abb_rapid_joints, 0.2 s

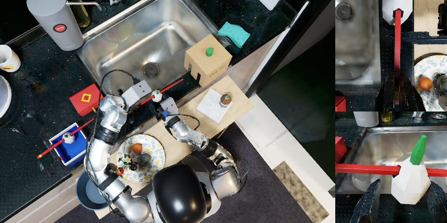R joints -22 -14 24 -26 34 37 -31, 370 -34 74, 96 27 -12, 27 -96 1, 52. L joints -103 42 -72 22 -35 61 -71, 349 48 111, 15 -41 -90, -97 -26 -4, 6. Camera 4 45 1070, 29 -10 -95, -33 -95 0
T_ROB_R: MoveAbsJ [-21.7,-13.9,23.6,-26.0,33.5,37.0,-30.8], vmax, fine, tool0;
T_ROB_R: g_MoveTo 52.3;
T_ROB_L: MoveAbsJ [-102.5,42.4,-72.5,22.1,-35.2,61.4,-71.4], vmax, fine, tool0;
T_ROB_L: g_MoveTo 5.6;

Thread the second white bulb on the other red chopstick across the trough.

T_ROB_R: MoveAbsJ [-21.4,-13.1,23.6,-26.1,32.6,36.6,-32.5], vmax, fine, tool0;
T_ROB_R: g_MoveTo 52.8;
T_ROB_L: MoveAbsJ [-102.6,42.5,-72.9,22.3,-35.2,61.6,-71.7], vmax, fine, tool0;
T_ROB_L: g_MoveTo 0.0;
